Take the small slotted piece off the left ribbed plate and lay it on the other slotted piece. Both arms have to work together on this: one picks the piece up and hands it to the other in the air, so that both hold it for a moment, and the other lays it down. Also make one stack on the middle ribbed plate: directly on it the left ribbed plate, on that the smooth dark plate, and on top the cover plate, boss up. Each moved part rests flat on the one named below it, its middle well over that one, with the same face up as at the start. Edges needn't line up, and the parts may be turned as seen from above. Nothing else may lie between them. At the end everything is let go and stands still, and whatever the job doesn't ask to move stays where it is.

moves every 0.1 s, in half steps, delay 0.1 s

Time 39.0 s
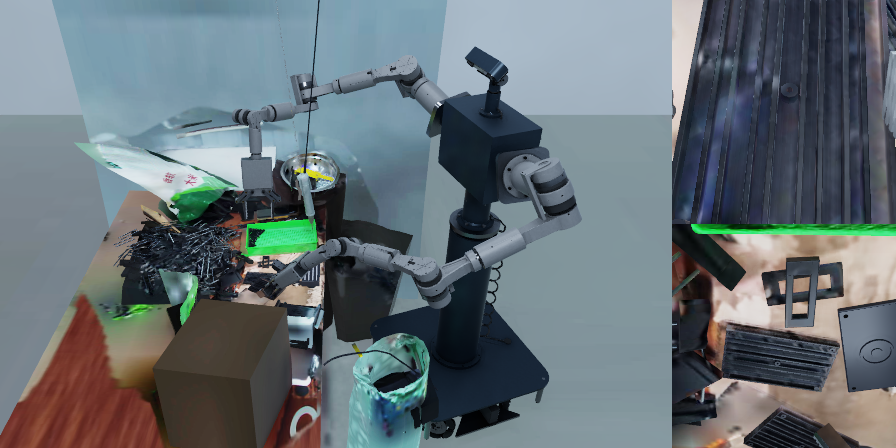C534 R437784675501597474600501508078e476716757 L445808619437570533546500589066e556738549

hold
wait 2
L497506514e494498515
L486518544501498496490e482494553
L475524574500496496490e472488594
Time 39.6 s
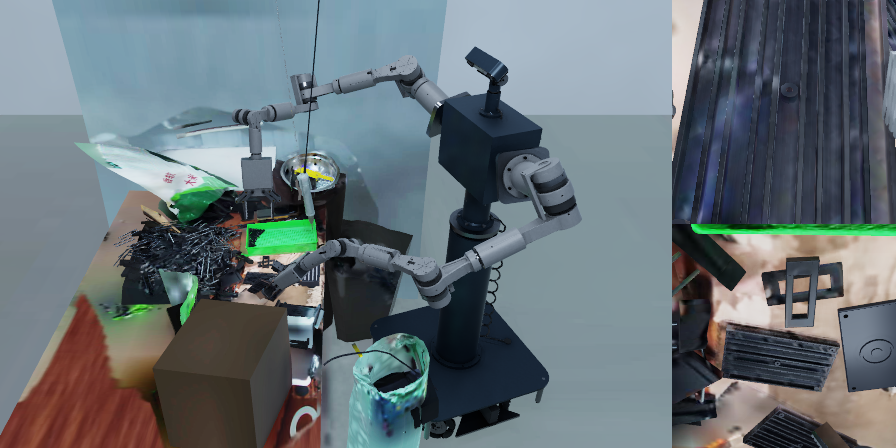C534 R437784675501597474600501508078e476716757 L445810619437571532545500589066e556738552

L465512589500496500490e472482616
L467500584499498504490e481482608
L476492553e489486575
L489494524e497494531
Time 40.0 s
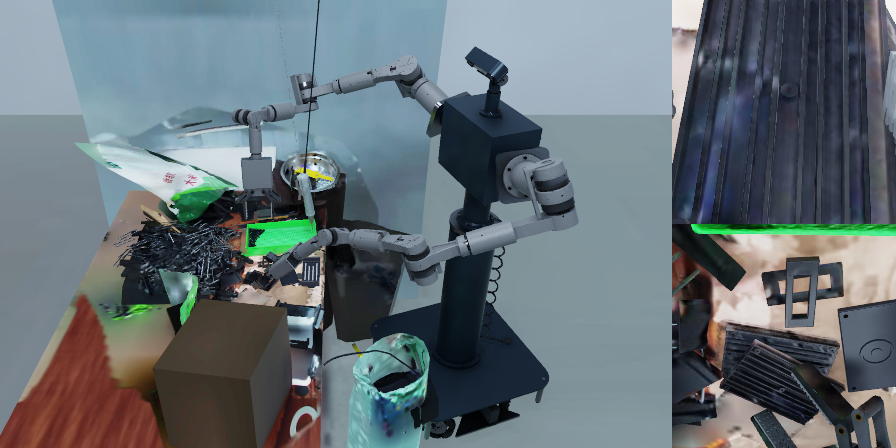C534 R437784675501597474600501508078e476716757 L439813635437571530543499590066e551735571

L498498506
hold
hold
hold
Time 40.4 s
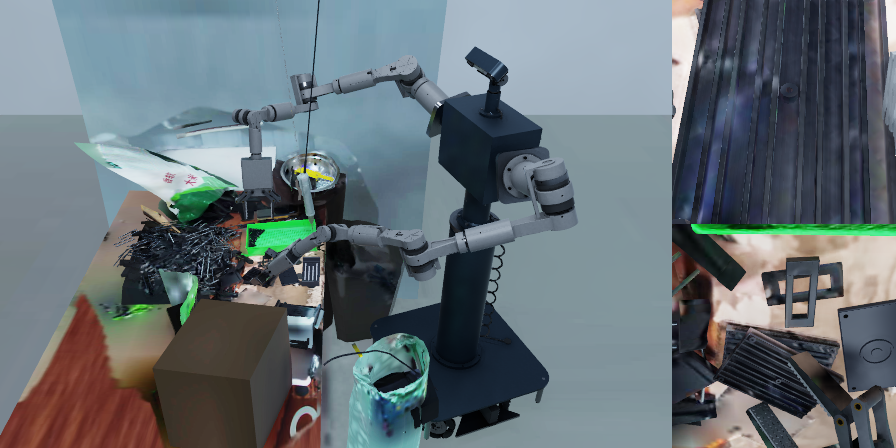C534 R437784675501597474600501508078e476716757 L438812638436571530543500590066e551735575

hold
L497502503500508500490
L493504506500518500490
L492504504502516501490
L493506506502514501490
L498508506501508498490
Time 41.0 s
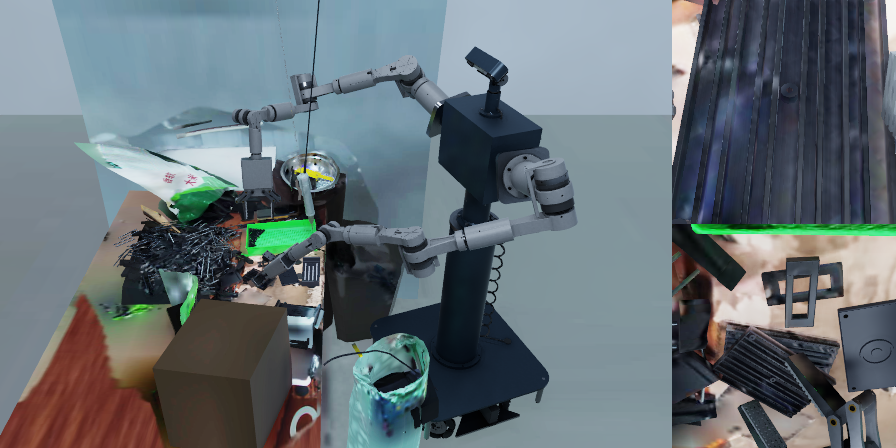C534 R437784675501597474600501508078e476716757 L437813637440571537553501585066e551734578

L499506504
L501506503
L499504502e499496497
L500502500500498500516
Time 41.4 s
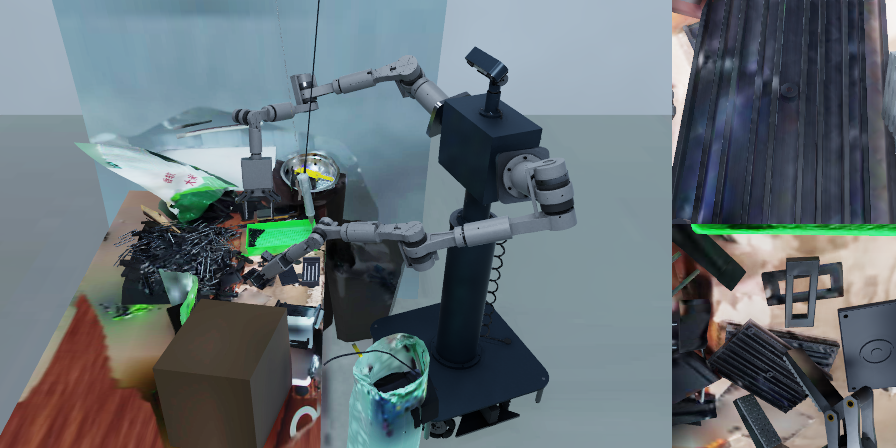C534 R437784675501597474600501508078e476716757 L436814639441571539555500584066e551734583

L500500496499500502516e500502489
L501502498499502502514
L500502500500498500506
hold
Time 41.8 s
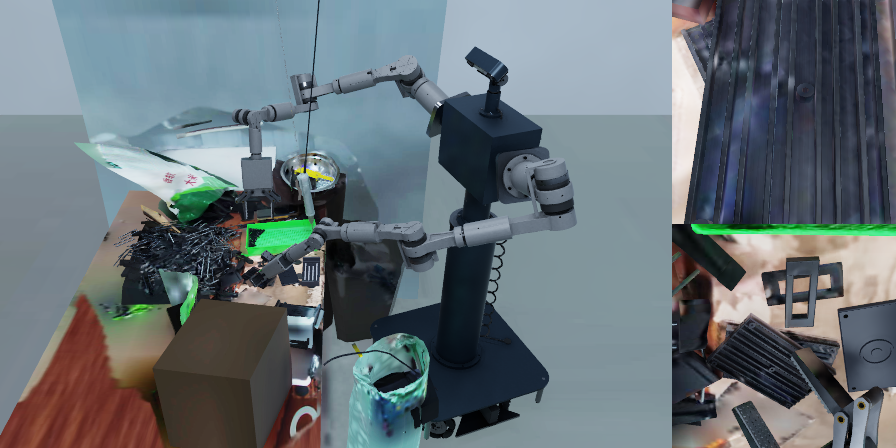C534 R437784675501597474600501508078e476716757 L436814638440570538554500584079e551734582

hold
hold
L500482500
L500464500
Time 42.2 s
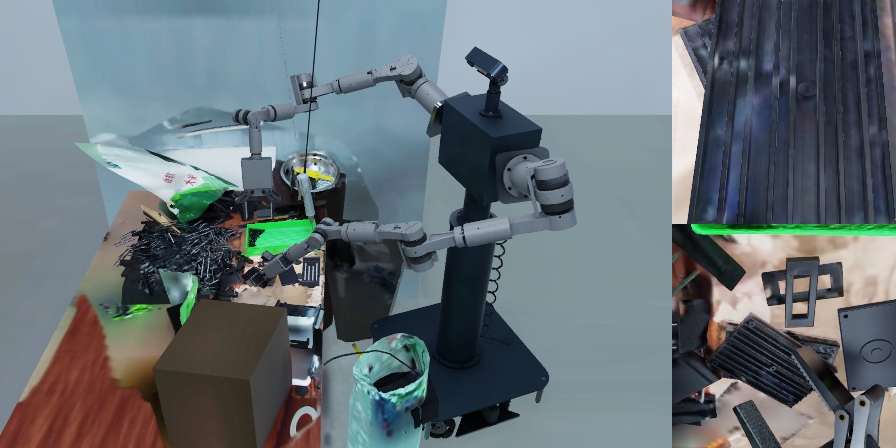C534 R437784675501597474600501508078e476716757 L436813639440571538554500584079e551733581

L498444493
L498428495
L497454497
L496486499
